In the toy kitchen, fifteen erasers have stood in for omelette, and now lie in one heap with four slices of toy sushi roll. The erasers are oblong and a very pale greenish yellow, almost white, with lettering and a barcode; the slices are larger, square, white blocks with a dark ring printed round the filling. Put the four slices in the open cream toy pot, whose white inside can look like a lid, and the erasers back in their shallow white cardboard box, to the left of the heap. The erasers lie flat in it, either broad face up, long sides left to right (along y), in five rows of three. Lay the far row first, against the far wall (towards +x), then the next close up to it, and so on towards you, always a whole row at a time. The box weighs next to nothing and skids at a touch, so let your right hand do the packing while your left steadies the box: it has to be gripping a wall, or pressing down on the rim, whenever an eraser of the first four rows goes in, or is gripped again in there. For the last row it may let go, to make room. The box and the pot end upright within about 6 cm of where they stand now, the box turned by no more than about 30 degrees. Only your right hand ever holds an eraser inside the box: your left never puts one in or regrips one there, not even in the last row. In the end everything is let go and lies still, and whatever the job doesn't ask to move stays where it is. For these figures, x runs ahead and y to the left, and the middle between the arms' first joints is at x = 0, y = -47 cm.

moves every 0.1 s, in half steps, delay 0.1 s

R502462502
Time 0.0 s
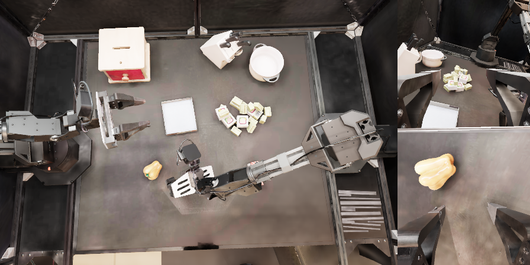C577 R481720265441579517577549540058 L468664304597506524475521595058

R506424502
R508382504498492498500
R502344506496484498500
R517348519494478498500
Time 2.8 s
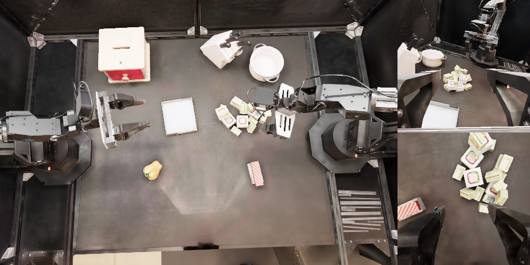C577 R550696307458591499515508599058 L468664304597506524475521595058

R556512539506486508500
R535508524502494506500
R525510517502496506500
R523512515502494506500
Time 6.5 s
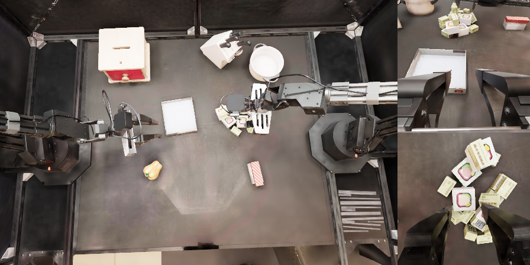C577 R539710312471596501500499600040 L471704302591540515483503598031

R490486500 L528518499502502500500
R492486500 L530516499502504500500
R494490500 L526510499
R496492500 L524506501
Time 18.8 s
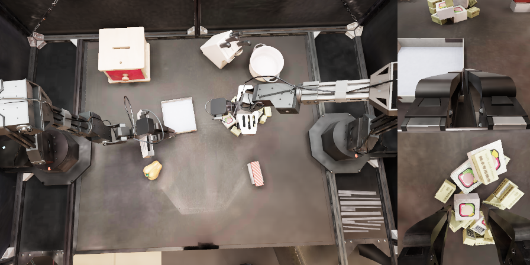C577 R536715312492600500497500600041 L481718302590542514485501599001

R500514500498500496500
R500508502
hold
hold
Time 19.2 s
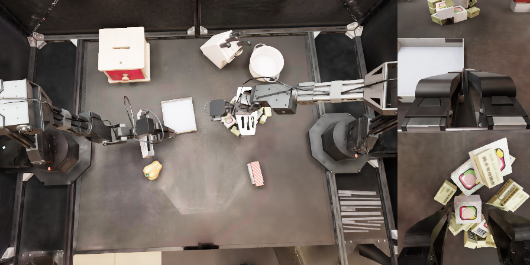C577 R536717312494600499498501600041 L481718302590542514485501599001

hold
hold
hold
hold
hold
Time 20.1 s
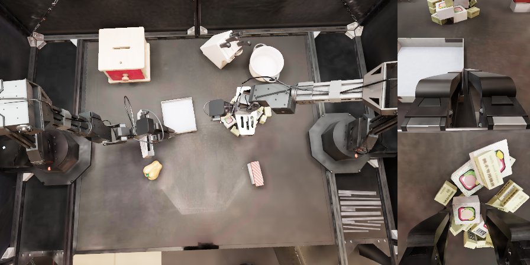C577 R536717312495600499497501600036 L481718302590542514485501599001

R500500502502500500491
R500500500
hold
R500470500502500510490
R498440500503500518490
R506416508505492518490
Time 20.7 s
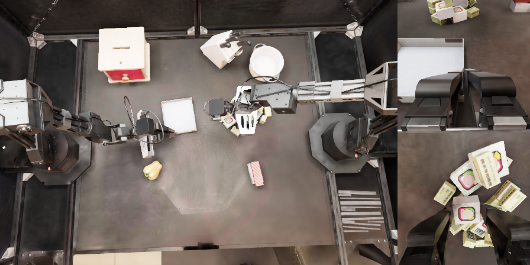C577 R535715312492600500497500600036 L481718302590542513485501599001

R513408517505484512490
R526436541506482506490
R529460563506482506490
R531476573506486506490
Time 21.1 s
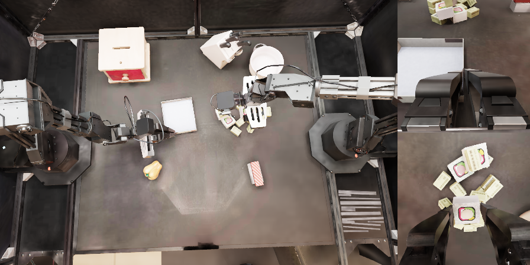C577 R538702317485599502486496599036 L481718302590542513485501599001

R535486574504486506490
R539494570504484506490
R539500568502484506490
R539500570502486508490
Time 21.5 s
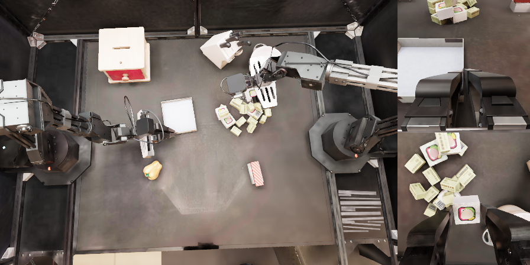C577 R543700330481598503475492597036 L481718302590542513485501599001

R539500570502486508490
R539500568502486508490
R537500568502486508490
R535502568502486508490
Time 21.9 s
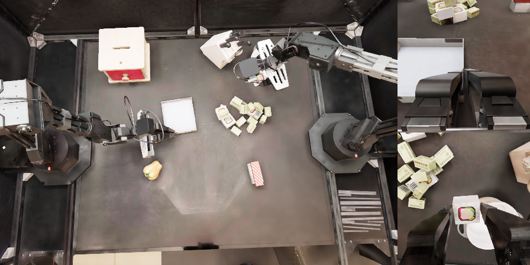C577 R549700343476597502464489593036 L481718302590542513485501599001

R531502563500488506490
R520502545498492504490
R514504535498494504490
R511508531500492506490
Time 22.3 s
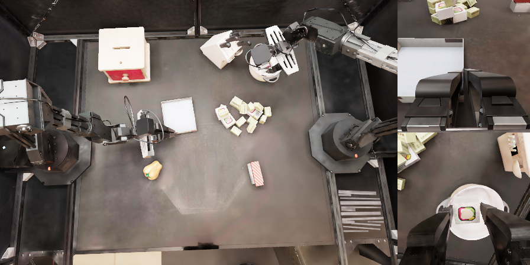C577 R555700354473596501457487590036 L481718302590542513485501599001

R511508531500494506490
R509508526498496504490
R507506520498496504490
R505504516
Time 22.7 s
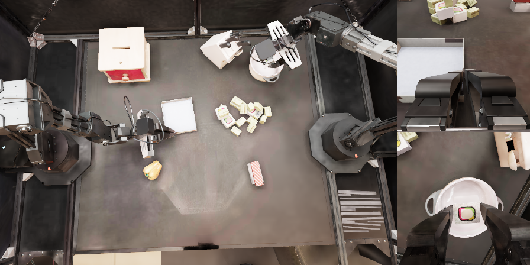C577 R557702359470596500453486587036 L481718302590542513485501599001

R503504514498498502490
R503504514498496502490
R505506514
R505504512498498502490
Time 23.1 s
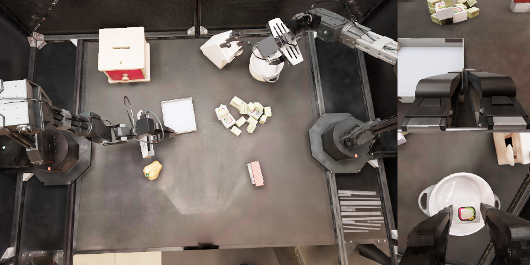C577 R558703362470595499451485586036 L481718302590542513485501599001

R502502506
hold
hold
hold
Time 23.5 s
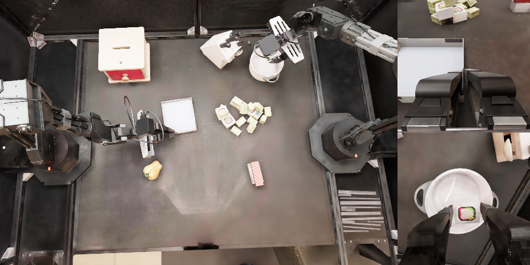C577 R559703363469595499450485585036 L481718302590542513485501599001

R488500491498498502490
R479500483498494502490
R475500479500492500490
R469500471498488500490
R479500479498492500490
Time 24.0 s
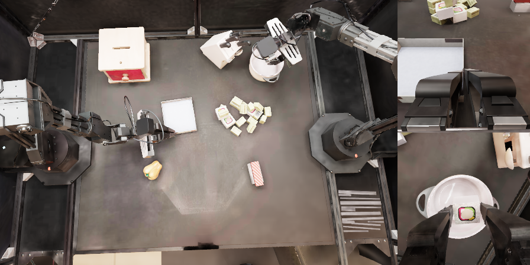C577 R556703361469595498448485584036 L481718302590542513485501599001

R489502487
R494500496
R496500496
R496502496
R496502496
R496518496496500498490
R498534496492500494490
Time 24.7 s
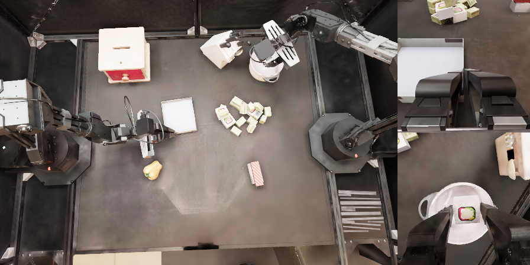C577 R555704359469595496446486583036 L481718302590542513485501599001

R498544498488500493490
R500542498490500494490
R500530500492500496490
R500524500494500496490
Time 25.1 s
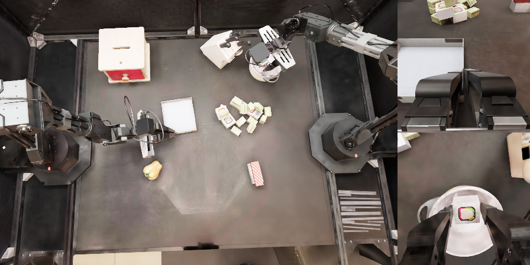C577 R554711358473596490446493584036 L481718302590542513485501599001

R502520502
R502520502496498496490
R502518500
R502510502
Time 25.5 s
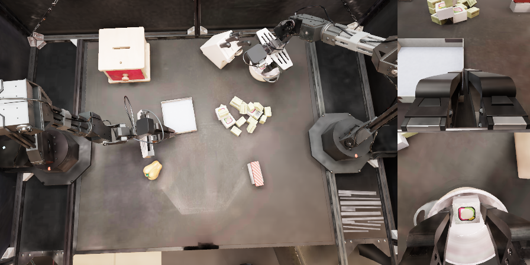C577 R554714358474596487446497584036 L481718302590542513485501599001

R502510502498500498490
R502512500
R502514502496500498490
R502510502
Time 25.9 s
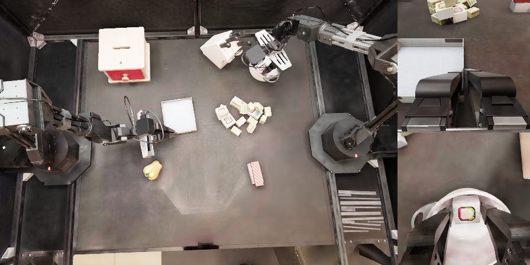C577 R554717358476596485446499584036 L481718302590542513485501599001

R502504502
hold
hold
hold
R502498502502500500514
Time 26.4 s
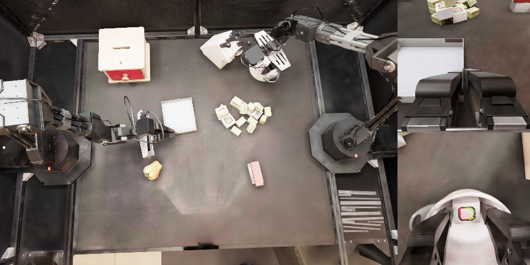C577 R554718358476596484446500584036 L481718302590542513485501599001

R502500502502500500506
hold
hold
hold
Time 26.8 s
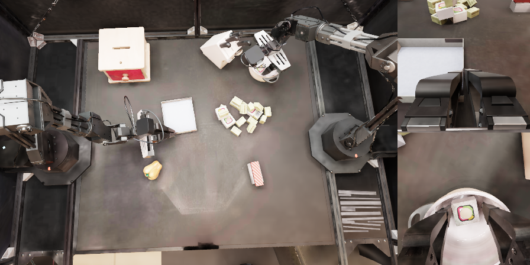C577 R554718358476596485446500584042 L481718302590542513485501599001

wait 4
R502478500504500502500
R500458500510500506500
R500442500514500509500
R500440500514500511500
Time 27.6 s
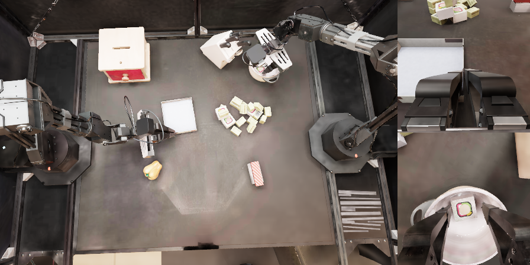C577 R554714359474596488445495584041 L481718302590542513485501599001

R497460482506512506500
R494480466500526502500
R490492456496534500500
R486496451496532500500
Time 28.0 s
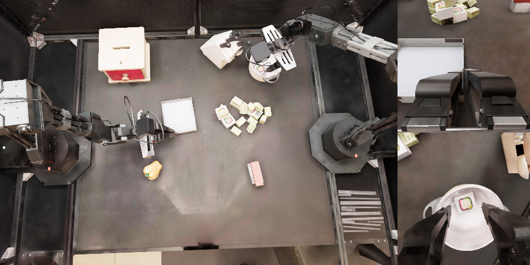C577 R554707356471595495456491589041 L481718302590542513485501599001

R486496453494532502500
R486496453494532504500
R486498455494534506500
R484500453496534506500
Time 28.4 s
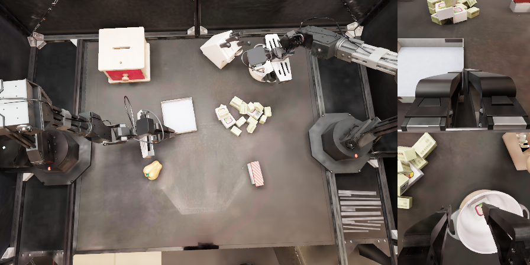C577 R553706349469595498476494597041 L481718302590542513485501599001

R482500455496534508500
R480500455496534510500
R480500457495534512500
R478500457497532512500
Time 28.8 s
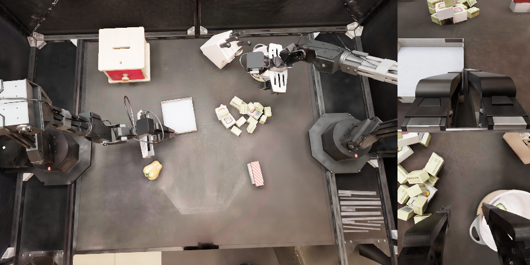C577 R550706342464593503500496600041 L481718302590542513485501599001

R476504459497532512500
R474504459499532514500
R472506461501532516500
R472508463501532518500
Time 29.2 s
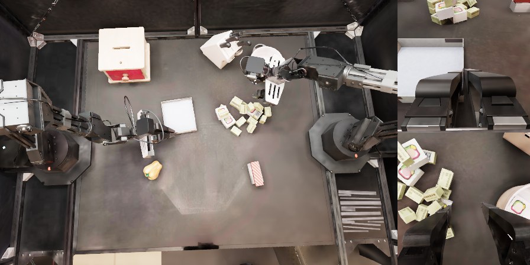C577 R546706335459590511524499597041 L481718302590542513485501599001

R479506477501518512500
R481510481504516510500
R483512483504520510500
R479514477505516512500
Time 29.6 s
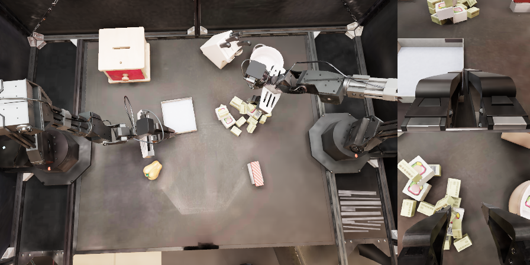C577 R543707331454587519541501591041 L481718302590542513485501599001

R485510483506506508500
R489512487506502504500
R488514489504506504500
R489518485504508504500
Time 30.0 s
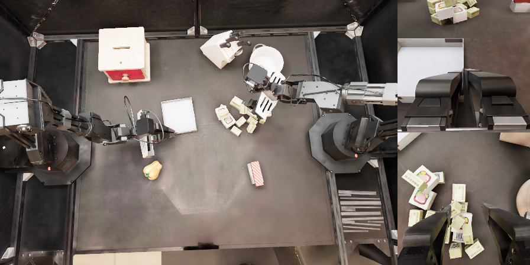C577 R541707329450583526549502587041 L481718302590542513485501599001

R489520483506506504500
R489522483506504504500
R491518488506500502500
R494514490506494498500
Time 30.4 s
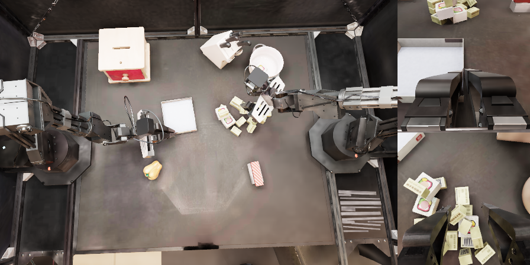C577 R539709328449580532557504582041 L481718302590542513485501599001

R498512492504494496500
R498512492500494496500
R500512492
R500512494
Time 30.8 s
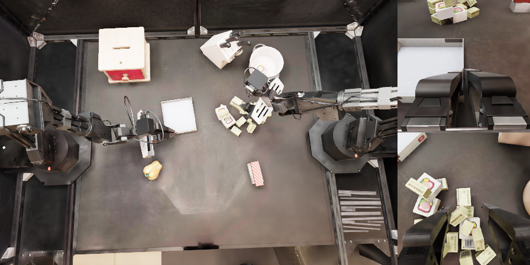C577 R539709328448579533556502583041 L481718302590542513485501599001

R500510494
R500506496
hold
hold
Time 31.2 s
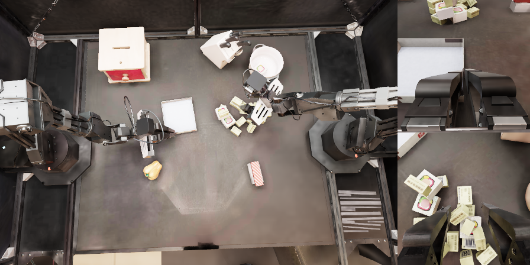C577 R539710327449580532555502583041 L481718302590542513485501599001

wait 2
R490500508502502500491
R481502515502502498491
R473498521502502500495
R467492525
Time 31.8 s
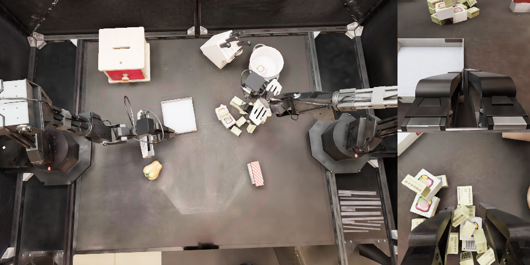C577 R538712327450580532555501584033 L481718302590542513485501599001

R477492521
R485492517
R489502514502502498500
R491508512500502496500
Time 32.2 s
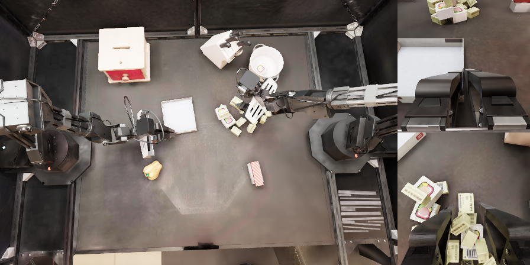C577 R535713329450581532555501584033 L481718302590542513485501599001

R492510510
R492504510500504498500
R492504510
R492504510500502498500
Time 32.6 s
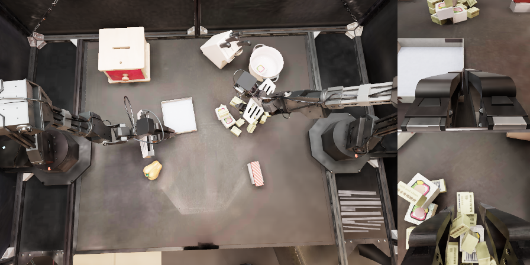C577 R535716329453583532555499583033 L481718302590542513485501599001

R492502508
R492502508
R492502510500502500500
R492498510
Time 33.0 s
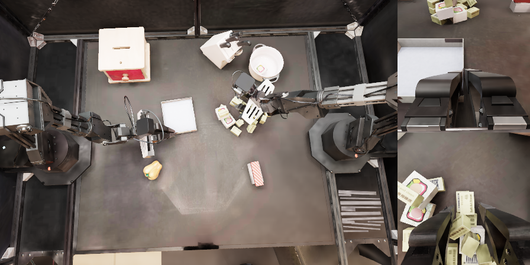C577 R536718329455584531555498583033 L481718302590542513485501599001

R492492510
R492490510
R492490510
R492490510
